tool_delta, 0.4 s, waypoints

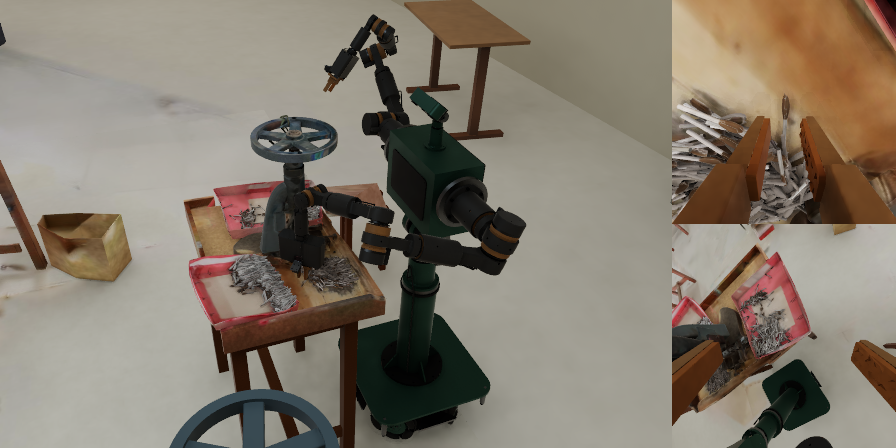R -26 817 2081, -55 81 -19, 21 36 91, 72. L -107 1200 1466, -1 100 0, -92 -1 40, 16. Camera 1243, 0 56 83, 100 0 0

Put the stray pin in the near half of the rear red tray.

R500500500500500500500 L500500531500500503500
